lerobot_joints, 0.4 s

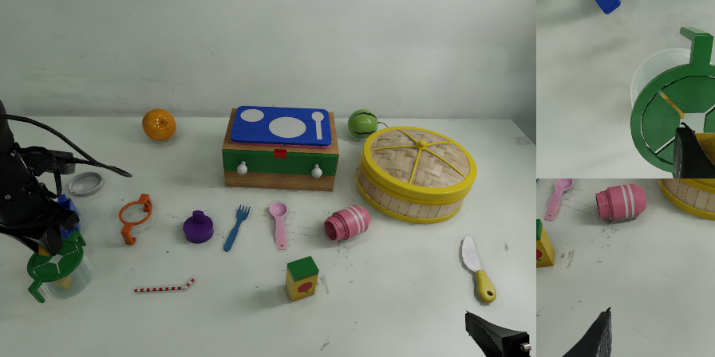R joints 27 24 -15 -19 32 24, 185 -251 169, 80 20 -57, 23 -97 -1, 100. L joints 8 101 -72 -1 64 21, 333 339 97, 0 0 -100, -22 -98 0, 18. Camera 12 19 520, 74 -1 -67, -1 -100 1
{"right_j1.pos": 26.6, "right_j2.pos": 24.2, "right_j3.pos": -14.5, "right_j4.pos": -19.5, "right_j5.pos": 32.3, "right_j6.pos": 24.3, "right_grip.pos": 100, "left_j1.pos": 8.1, "left_j2.pos": 101.0, "left_j3.pos": -71.6, "left_j4.pos": -0.9, "left_j5.pos": 64.1, "left_j6.pos": 20.8, "left_grip.pos": 18}

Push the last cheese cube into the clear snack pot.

{"right_j1.pos": 26.6, "right_j2.pos": 24.2, "right_j3.pos": -14.5, "right_j4.pos": -19.5, "right_j5.pos": 32.3, "right_j6.pos": 24.3, "right_grip.pos": 100, "left_j1.pos": 8.0, "left_j2.pos": 100.9, "left_j3.pos": -70.8, "left_j4.pos": -0.7, "left_j5.pos": 63.5, "left_j6.pos": 20.8, "left_grip.pos": 15}
